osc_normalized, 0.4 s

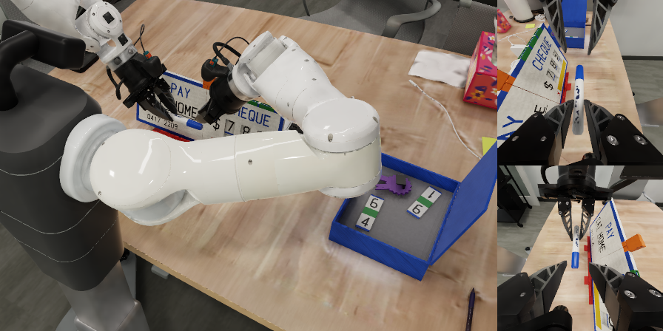R 358 -72 242, -1 65 -76, 100 3 2, 37. L 351 26 205, 1 -65 -76, -100 -3 1, 17. Camera -346 -552 1009, 59 31 -74, 47 -88 0

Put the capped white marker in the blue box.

[-0.013, 0.080, -0.130, 0.008, 0.010, -0.016, 0.26, 0.000, 0.000, 0.000, 0.000, 0.000, 0.000, 1.00]
